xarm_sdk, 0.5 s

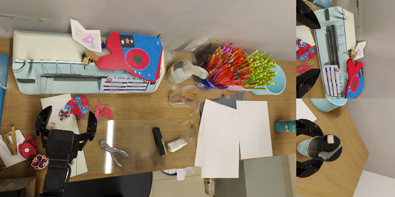R 275 -849 127, 52 -57 -64, -74 -68 0, 58. L 373 213 168, 81 -15 -56, -17 -99 2, 105. Camera 316 197 842, 12 -33 -94, -4 -94 32
right.set_servo_cartesian([274.5, -849.4, 127.4, -180.0, -50.2, -47.6])
right.set_gripper_position(465)
left.set_servo_cartesian([372.8, 212.9, 168.3, 178.3, -55.6, -8.2])
left.set_gripper_position(850)

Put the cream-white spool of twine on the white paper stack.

right.set_servo_cartesian([274.8, -849.5, 125.6, -180.0, -50.2, -47.7])
right.set_gripper_position(680)
